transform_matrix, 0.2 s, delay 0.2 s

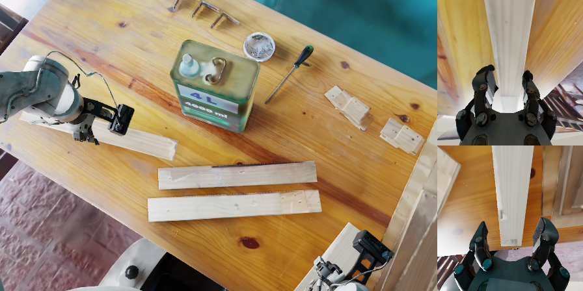R 301 -273 57, 26 -5 -97, -19 -98 0, 100. L 314 404 42, 3 -12 -99, -96 -27 0, 54. Camera 242 2 878, 22 13 -97, 50 -86 0
right matrix: 0.947 -0.194 0.257 0.301 -0.188 -0.981 -0.046 -0.273 0.261 -0.005 -0.965 0.057; gripper: 0.100
left matrix: 0.266 -0.963 0.030 0.314 -0.956 -0.268 -0.118 0.404 0.121 0.003 -0.993 0.042; gripper: 0.054

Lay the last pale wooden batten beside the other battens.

right matrix: 0.947 -0.193 0.257 0.301 -0.188 -0.981 -0.046 -0.273 0.261 -0.005 -0.965 0.057; gripper: 0.099
left matrix: 0.298 -0.954 0.037 0.308 -0.947 -0.300 -0.116 0.338 0.122 0.000 -0.993 0.043; gripper: 0.032
